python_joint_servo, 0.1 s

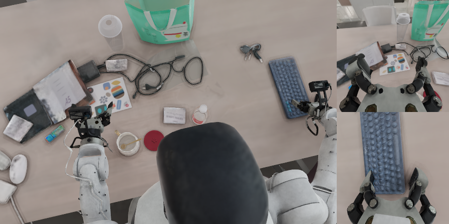R joints -101 -58 130 -77 -48 -35 46, 316 -592 20, 67 5 -74, -10 -98 -16, 100. L joints 103 -80 -90 -122 78 -3 -25, 456 239 216, 95 -14 -27, -15 -99 1, 120. Camera 101 50 1332, 23 -6 -97, -25 -97 0
right.servo_j([-1.769, -1.009, 2.267, -1.345, -0.836, -0.614, 0.805])
right.gripper.move(0.100)
left.servo_j([1.791, -1.398, -1.567, -2.123, 1.364, -0.052, -0.445])
left.gripper.move(0.120)

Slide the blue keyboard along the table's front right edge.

right.servo_j([-1.783, -1.027, 2.267, -1.367, -0.842, -0.603, 0.803])
